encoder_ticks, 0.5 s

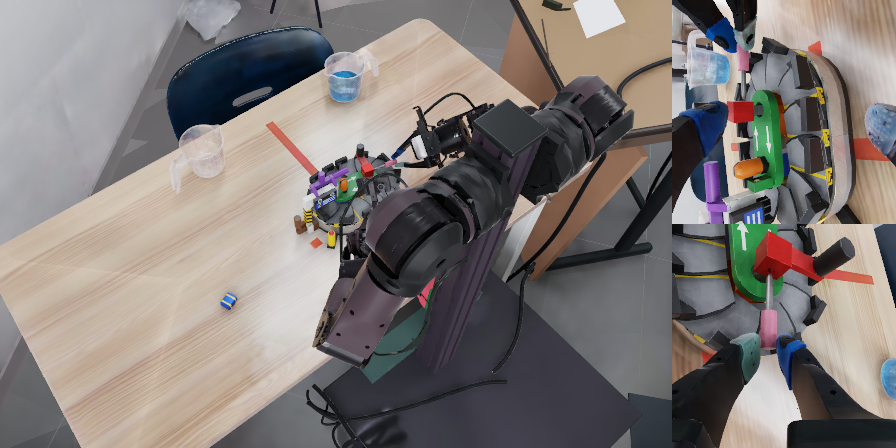R joints 17 46 -47 74 -9 20 27, 309 -108 86, 47 68 -56, 85 -17 50, 10. L joints -9 -27 54 90 52 -12 0, 241 -30 84, 53 -67 -52, -59 14 -79, 93. Camera -261 462 1105, 43 -31 -85, -59 -81 0
2240,2568,1515,2894,1945,2271,2357,10,1951,1740,2661,3070,2637,1911,2048,93

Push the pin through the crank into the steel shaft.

2242,2562,1515,2902,1947,2275,2345,0,1951,1740,2661,3070,2637,1911,2048,93
